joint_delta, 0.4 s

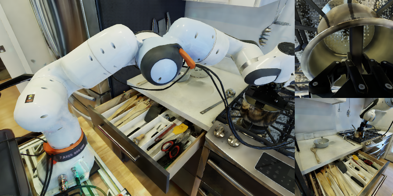R joints -29 60 2 -56 19 133 -44, 781 -364 115, 40 10 -91, -8 99 7, 26. Camera -50 -505 637, 52 62 -59, 75 -66 -2

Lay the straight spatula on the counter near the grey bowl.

R529453470549451413520474
